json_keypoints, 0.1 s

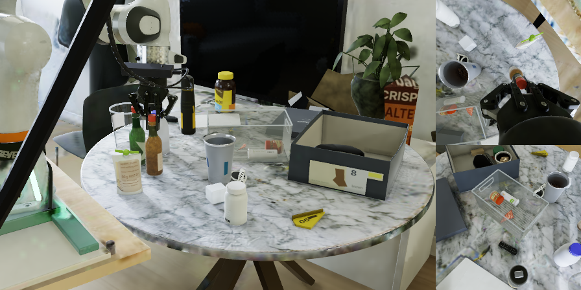R 373 89 148, -12 -10 -99, -70 71 1, 24. Camera -216 -1016 596, 55 75 -38, 81 -59 0
{"arm": {"points": [387.4, 100.9, 266.5, 388.3, 72.9, 147.8, 357.3, 104.3, 148.4]}}

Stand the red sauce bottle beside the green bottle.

{"arm": {"points": [380.3, 99.3, 265.1, 375.4, 80.6, 146.3, 361.2, 94.7, 146.3]}}
